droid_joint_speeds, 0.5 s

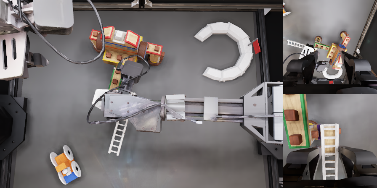R joints -4 39 -27 -9 82 104, 57 43 79, 13 -7 -99, -27 -96 3, 31. L joints 27 -11 -3 0 94 18, 152 188 322, 7 -16 -98, 99 12 5, 50. Camera 3 0 712, 14 0 -99, 0 -100 0

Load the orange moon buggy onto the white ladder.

[0.20, 0.15, -0.13, -0.42, 0.16, 0.26, 1.00, 0.00, 0.00, 0.00, 0.00, 0.00, 0.00, 0.10]
